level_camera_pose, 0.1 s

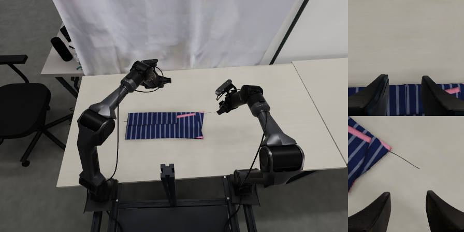R 225 753 508, -18 91 39, 78 -11 61, 37. L -99 724 610, 14 89 43, 99 -13 -6, 37. Camera 939, -2 86 51, 100 2 0
R556688377482591539578489561037 L475681402514589543599487494037

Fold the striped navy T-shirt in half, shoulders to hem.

R560688375485590542584489553038 L482685403514590542599488494038
